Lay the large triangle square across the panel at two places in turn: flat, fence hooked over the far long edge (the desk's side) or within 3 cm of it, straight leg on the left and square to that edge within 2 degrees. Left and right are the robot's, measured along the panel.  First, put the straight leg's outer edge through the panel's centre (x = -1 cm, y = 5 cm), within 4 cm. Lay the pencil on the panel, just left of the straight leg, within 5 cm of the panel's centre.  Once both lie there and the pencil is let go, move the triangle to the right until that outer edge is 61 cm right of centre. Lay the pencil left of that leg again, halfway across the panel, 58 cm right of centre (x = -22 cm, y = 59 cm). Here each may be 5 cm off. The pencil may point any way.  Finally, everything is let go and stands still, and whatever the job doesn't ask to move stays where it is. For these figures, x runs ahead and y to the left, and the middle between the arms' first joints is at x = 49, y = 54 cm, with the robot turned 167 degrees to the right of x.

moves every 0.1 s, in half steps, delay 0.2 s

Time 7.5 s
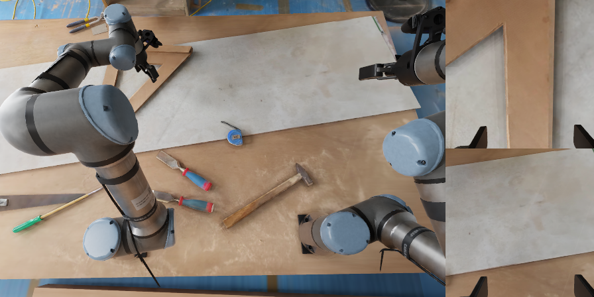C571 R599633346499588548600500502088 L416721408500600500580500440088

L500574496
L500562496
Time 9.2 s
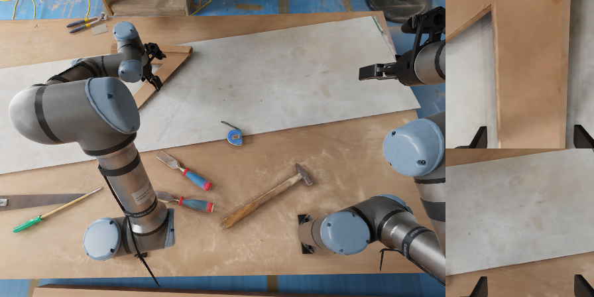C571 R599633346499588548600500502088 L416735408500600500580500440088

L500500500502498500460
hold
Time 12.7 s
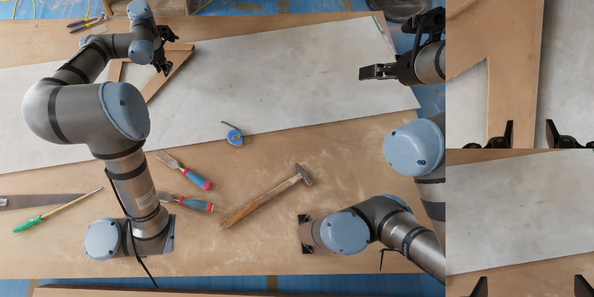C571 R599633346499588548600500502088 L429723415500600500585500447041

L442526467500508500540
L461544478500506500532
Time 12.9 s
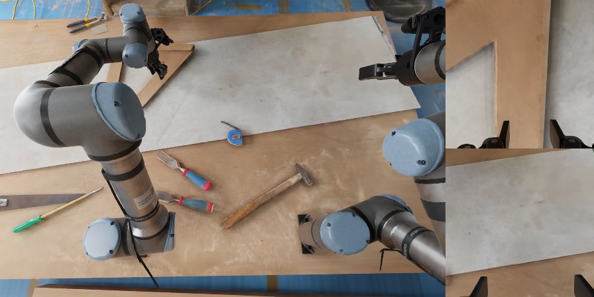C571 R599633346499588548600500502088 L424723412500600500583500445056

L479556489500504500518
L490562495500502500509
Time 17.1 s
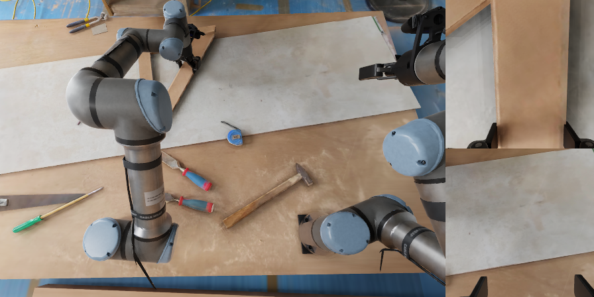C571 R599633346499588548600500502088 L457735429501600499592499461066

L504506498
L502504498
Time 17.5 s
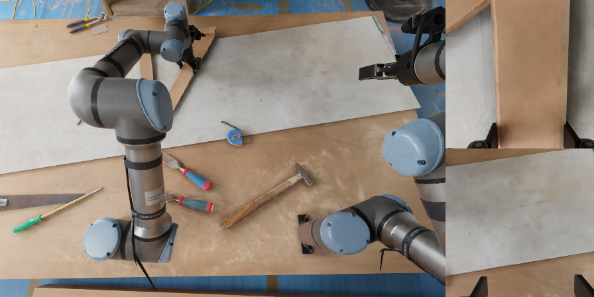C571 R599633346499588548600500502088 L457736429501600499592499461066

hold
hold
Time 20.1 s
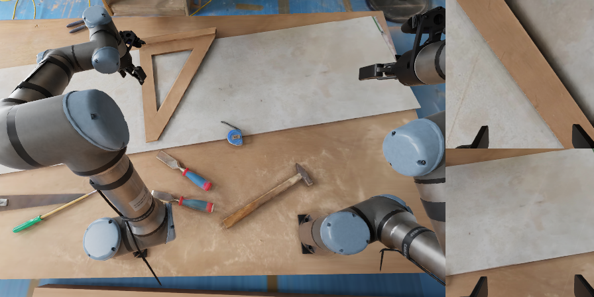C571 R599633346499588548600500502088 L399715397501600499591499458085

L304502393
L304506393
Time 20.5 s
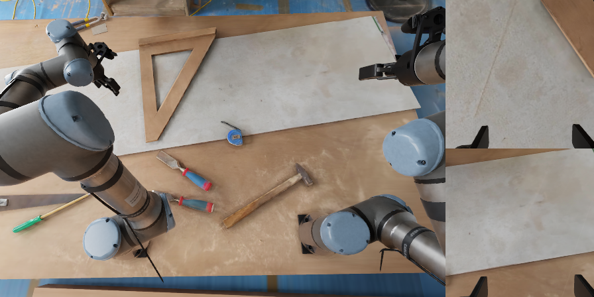C571 R599633346499588548600500502088 L375715385501600500590499456085

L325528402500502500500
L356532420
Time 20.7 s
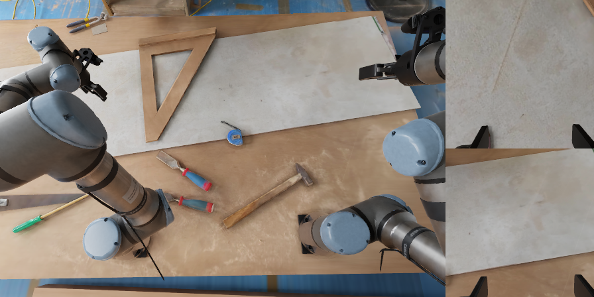C571 R599633346499588548600500502088 L363715378501600500590500456085

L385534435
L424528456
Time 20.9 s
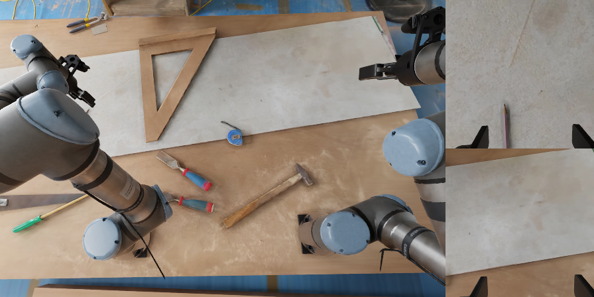C571 R599633346499588548600500502088 L352717373500600500590500456085

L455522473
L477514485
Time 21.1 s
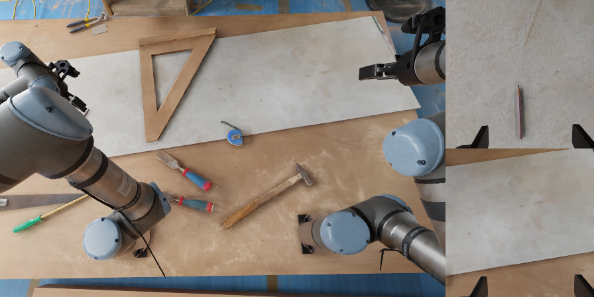C571 R599633346499588548600500502088 L346719369500600500590500456085

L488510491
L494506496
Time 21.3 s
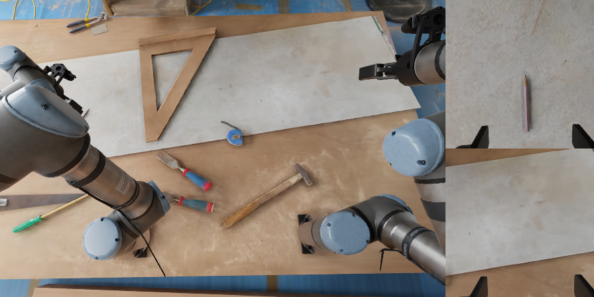C571 R599633346499588548600500502088 L344719368500600500590500456085

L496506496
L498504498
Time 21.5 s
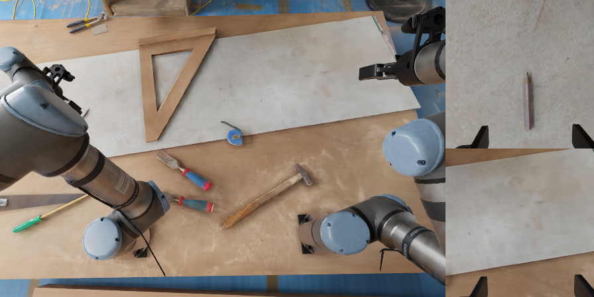C571 R599633346499588548600500502088 L343720368500600500590500456085

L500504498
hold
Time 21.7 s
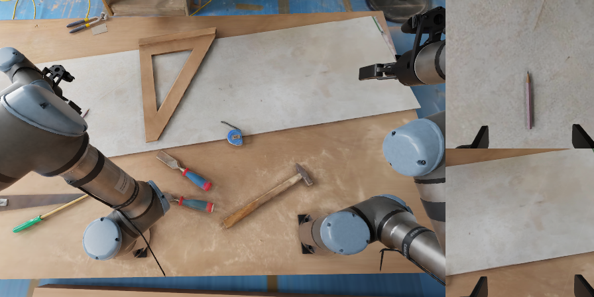C571 R599633346499588548600500502088 L343720367500600500590500456085

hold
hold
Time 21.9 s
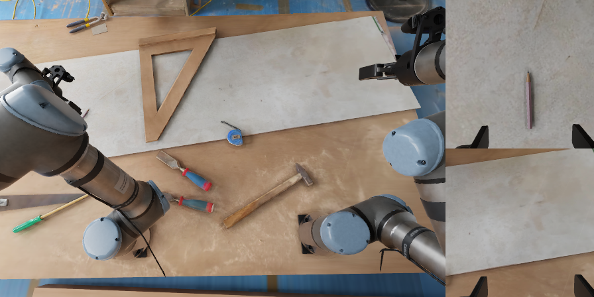C571 R599633346499588548600500502088 L343720367501600500590500456085

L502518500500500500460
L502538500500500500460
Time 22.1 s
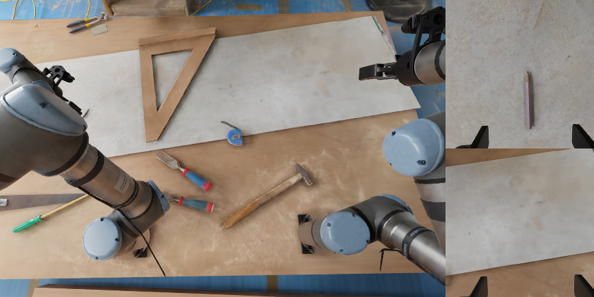C571 R599633346499588548600500502088 L343721367501600500590499456085

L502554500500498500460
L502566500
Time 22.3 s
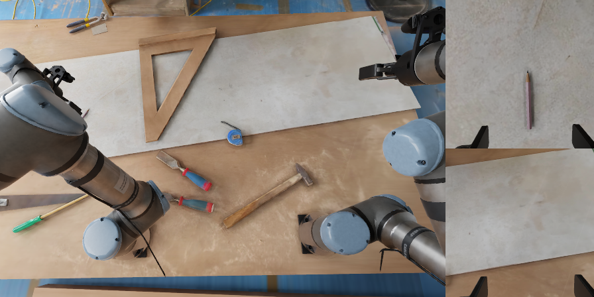C571 R599633346499588548600500502088 L343722367501600500590499456085

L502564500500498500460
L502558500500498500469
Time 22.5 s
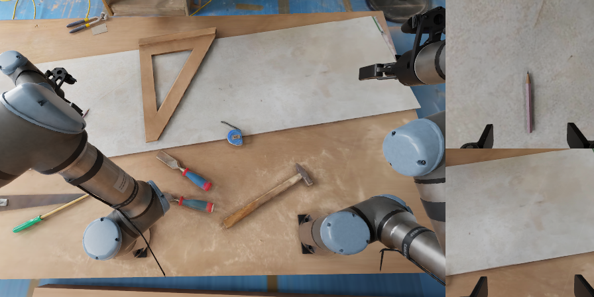C571 R599633346499588548600500502088 L343725367501600500590499456063

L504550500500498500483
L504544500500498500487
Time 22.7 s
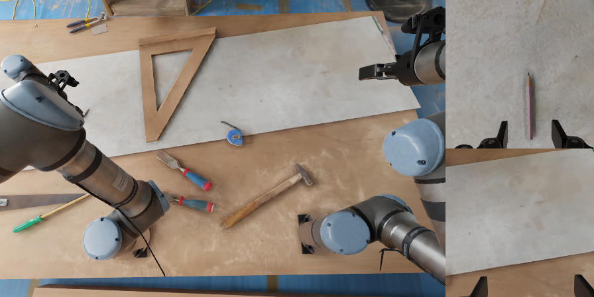C571 R599633346499588548600500502088 L343729367501600500590499456045

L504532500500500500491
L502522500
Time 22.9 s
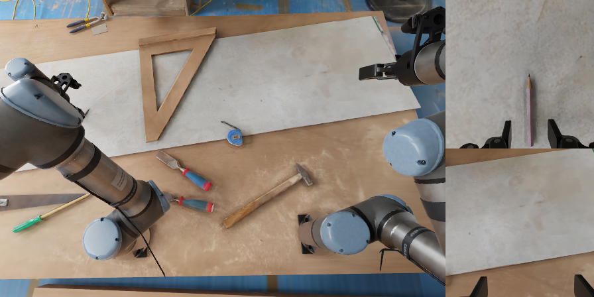C571 R599633346499588548600500502088 L343732367501600500590499457034

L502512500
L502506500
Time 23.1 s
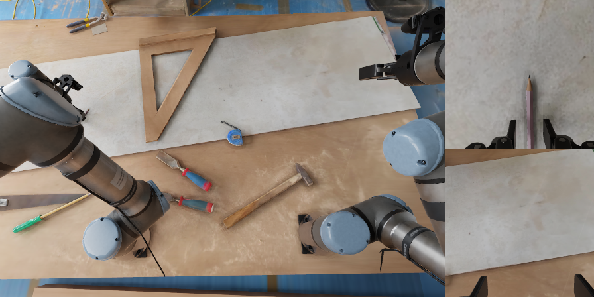C571 R599633346499588548600500502088 L343734367501600500590499457032

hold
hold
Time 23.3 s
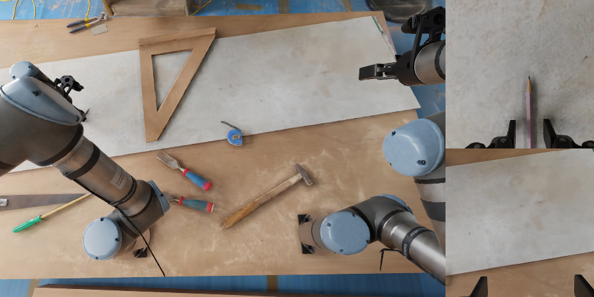C571 R599633346499588548600500502088 L343735367501600500590499457032

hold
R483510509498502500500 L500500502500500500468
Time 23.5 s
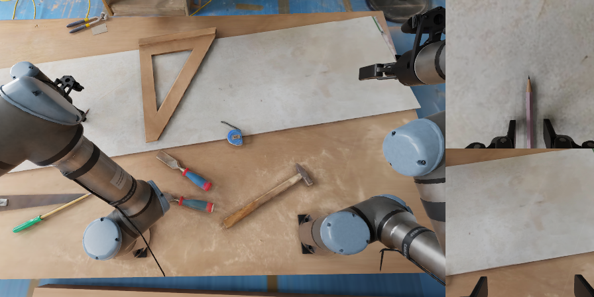C571 R599633346499588548600500502088 L344735367501600500590499456032

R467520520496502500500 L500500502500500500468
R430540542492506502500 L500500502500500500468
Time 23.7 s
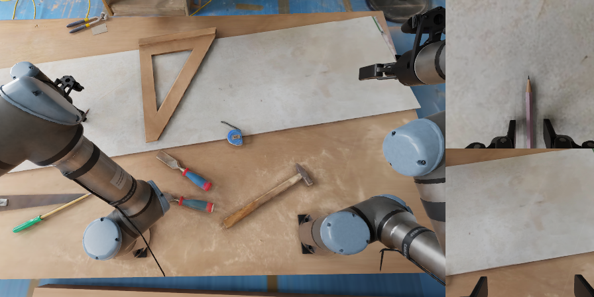C571 R599633346499588548600500502088 L344735367501600500590499456032

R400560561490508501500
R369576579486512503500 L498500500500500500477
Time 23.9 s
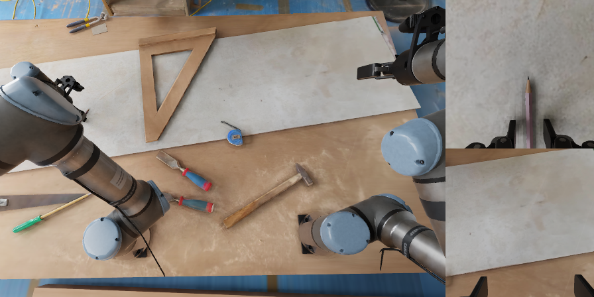C571 R596634348500588547600500501088 L344735367501600500590499456024

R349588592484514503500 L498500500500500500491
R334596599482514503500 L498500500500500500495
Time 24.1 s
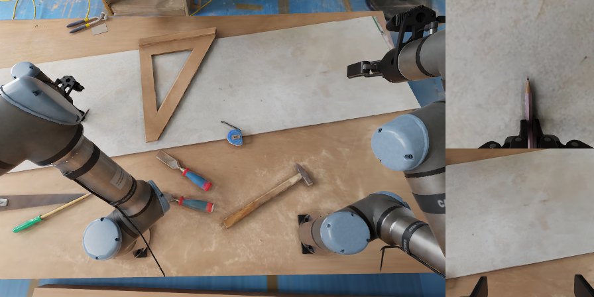C571 R590638352500589545600500499088 L344735367501600500590499456006

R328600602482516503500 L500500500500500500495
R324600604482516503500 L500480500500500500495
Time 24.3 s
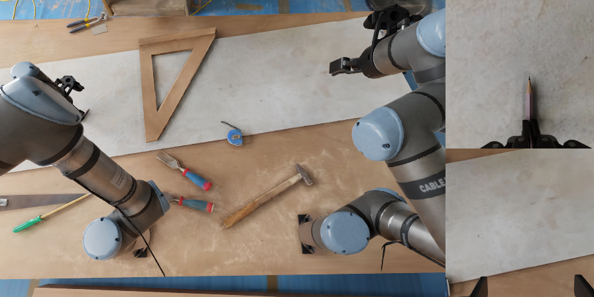C571 R581644357501591542600501496088 L344735367501600500590499456006

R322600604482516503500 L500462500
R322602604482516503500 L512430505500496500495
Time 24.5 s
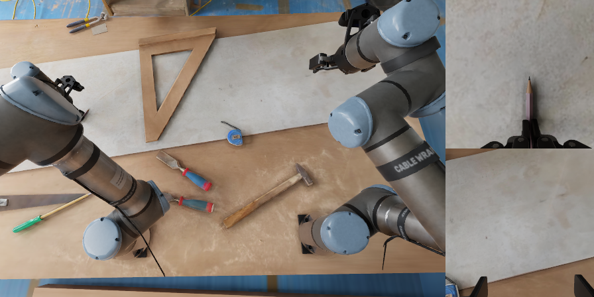C571 R570649364501592538600501493088 L344735367501600500590499456006

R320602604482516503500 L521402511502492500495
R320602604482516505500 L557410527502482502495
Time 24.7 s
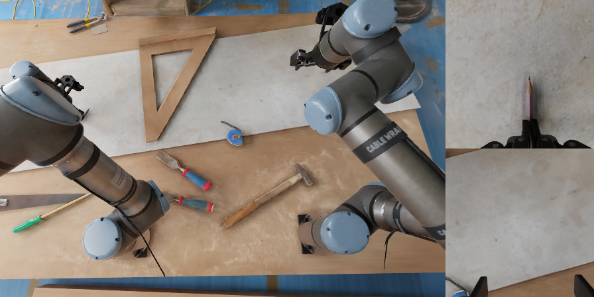C571 R560655370502594535599502490088 L344733367501600500590499456006

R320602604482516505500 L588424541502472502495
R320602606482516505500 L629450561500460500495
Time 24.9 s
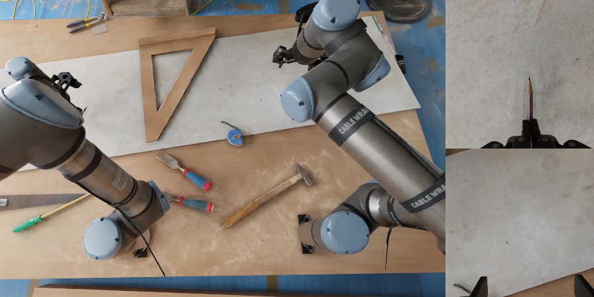C571 R549661376503595531599502486088 L345727368501600500591499458006

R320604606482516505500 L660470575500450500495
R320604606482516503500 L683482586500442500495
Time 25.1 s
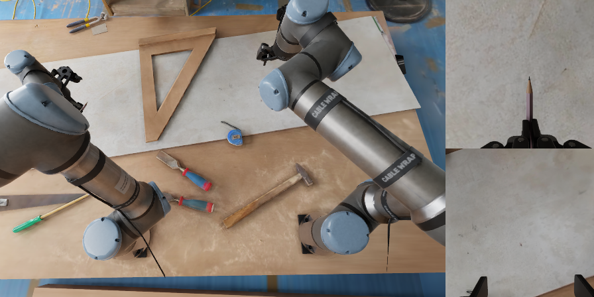C571 R538667383502596527598502483088 L351723371500600500593500464006

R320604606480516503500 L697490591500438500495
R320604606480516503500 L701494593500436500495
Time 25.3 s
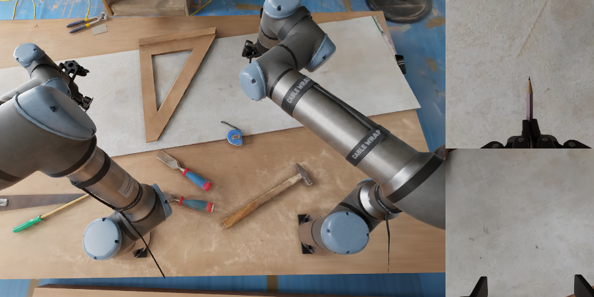C571 R528673389502597523598502479088 L361721375501600500597499474006

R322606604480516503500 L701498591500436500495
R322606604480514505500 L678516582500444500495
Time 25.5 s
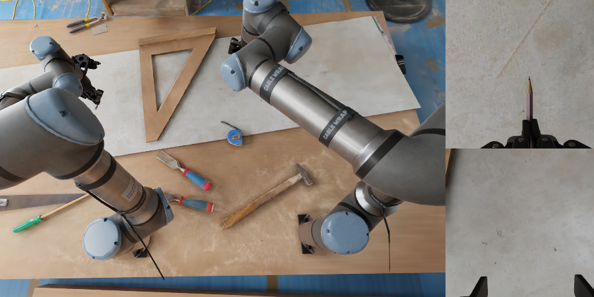C571 R517679396503598519597502476088 L373721381500600500599500487006

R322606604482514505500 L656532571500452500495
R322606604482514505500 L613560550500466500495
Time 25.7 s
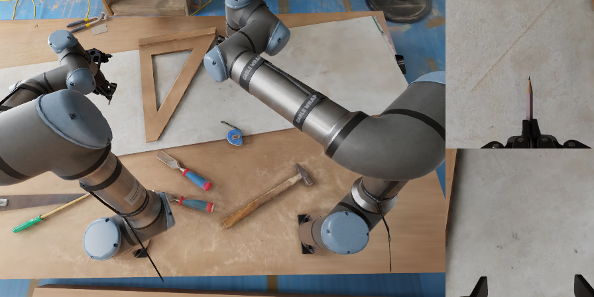C571 R506686402502599515596502473088 L384721387500600500600500501006

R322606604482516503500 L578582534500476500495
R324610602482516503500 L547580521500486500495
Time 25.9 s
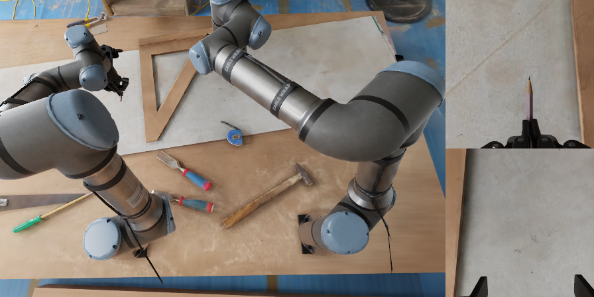C571 R495692409502599511595502470088 L393723391500600500599500510006

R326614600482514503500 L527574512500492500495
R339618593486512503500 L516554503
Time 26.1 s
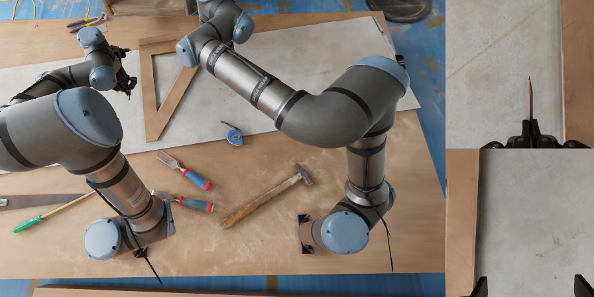C571 R485698415501600507594501467088 L397728393500600500599500515006

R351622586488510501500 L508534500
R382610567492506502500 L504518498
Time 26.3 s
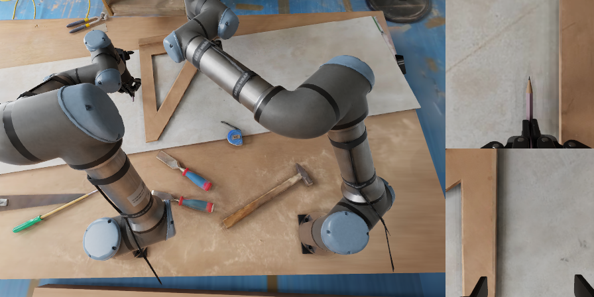C571 R474704421501600504593501464088 L398732394500600500599500516006

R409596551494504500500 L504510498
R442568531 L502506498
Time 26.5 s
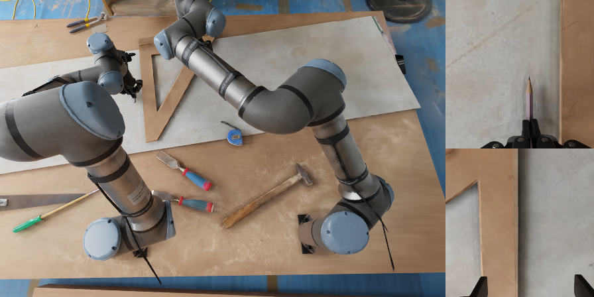C571 R465711427500600501593500462088 L399734394500600500599500516006

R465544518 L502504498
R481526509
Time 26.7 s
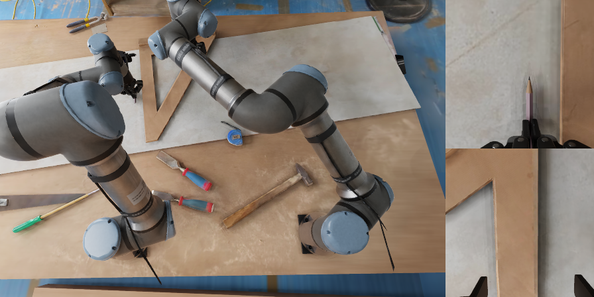C571 R460717430500600500592500461088 L399734394500600500599500516006

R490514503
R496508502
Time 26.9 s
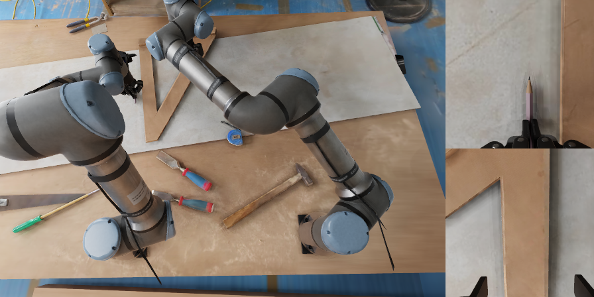C571 R459719431501600500592499461088 L399734394500600500599500516006

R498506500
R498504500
